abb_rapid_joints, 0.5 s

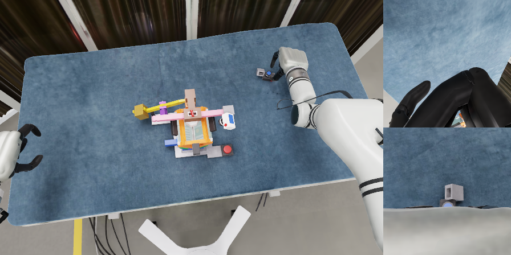R joints 77 -92 -33 -55 -174 -40 -178, 580 -328 47, 22 48 -85, 95 -29 9, 34, tips -19 95 112, -35 123 135, -30 86 77, -42 86 60, -61 81 54. L joints -18 -58 -2 -107 75 75 17, 370 359 179, 32 -46 -83, 91 -9 40, 46, tips 12 89 119, 34 127 143, 31 83 84, 45 84 67, 61 81 58. Camera 147 10 760, 35 -5 -93, -14 -99 0
T_ROB_R: MoveAbsJ [76.9,-91.8,-33.1,-55.3,-174.0,-40.3,-177.7], vmax, fine, tool0;
T_ROB_R: g_MoveTo 34.4;
T_ROB_R: Set_thumb [-18.7,94.9,111.7];
T_ROB_R: Set_index [-35.3,123.4,135.2];
T_ROB_R: Set_middle [-30.1,86.3,77.4];
T_ROB_R: Set_ring [-42.1,85.6,60.0];
T_ROB_R: Set_little [-61.0,80.6,53.9];
T_ROB_L: MoveAbsJ [-17.9,-57.9,-1.7,-107.3,75.4,75.2,16.9], vmax, fine, tool0;
T_ROB_L: g_MoveTo 46.0;
T_ROB_L: Set_thumb [12.0,89.3,118.5];
T_ROB_L: Set_index [33.7,127.3,143.1];
T_ROB_L: Set_middle [30.8,83.2,83.7];
T_ROB_L: Set_ring [44.5,83.9,67.5];
T_ROB_L: Set_little [60.9,80.8,57.7];

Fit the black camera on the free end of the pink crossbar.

T_ROB_R: MoveAbsJ [75.5,-94.5,-33.5,-50.8,-173.0,-38.2,-177.8], vmax, fine, tool0;
T_ROB_R: g_MoveTo 42.4;
T_ROB_R: Set_thumb [-18.7,95.0,111.5];
T_ROB_R: Set_index [-35.3,123.2,135.1];
T_ROB_R: Set_ring [-42.1,85.6,59.9];
T_ROB_L: g_MoveTo 51.2;
T_ROB_L: Set_thumb [11.8,89.7,117.9];
T_ROB_L: Set_index [33.7,127.2,143.0];
